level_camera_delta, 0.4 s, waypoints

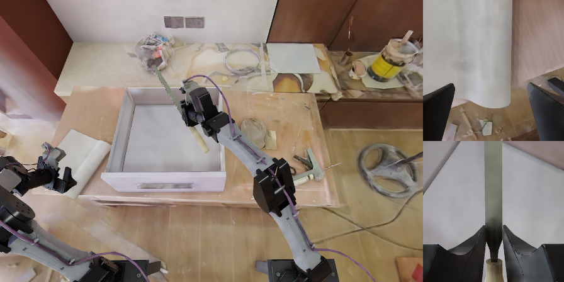R -96 742 487, -56 54 63, 81 19 56, 19. L -585 875 270, 24 81 53, 92 -1 -39, 86. Camera 977, 1 89 45, 100 -1 0

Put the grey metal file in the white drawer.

R473571465494479487481 L500500500501499501501
